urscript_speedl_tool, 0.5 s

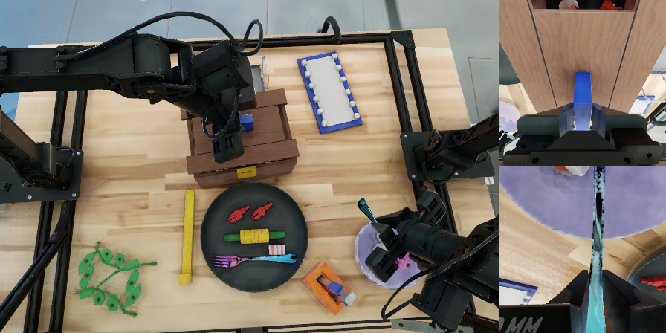R 262 623 55, -32 88 35, -74 0 -68, 10. L -24 561 249, 46 89 7, -18 1 98, 18. Camera 748, 0 96 27, 100 0 0

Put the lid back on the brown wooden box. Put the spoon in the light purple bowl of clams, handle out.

speedl(in_tool([0.019, 0.004, 0.030, -0.01, 0.00, -0.03]), a=5) # right
rq_move(161) # right
speedl(in_tool([0.002, 0.001, 0.004, 0.00, 0.00, 0.00]), a=5) # left
rq_move(255) # left
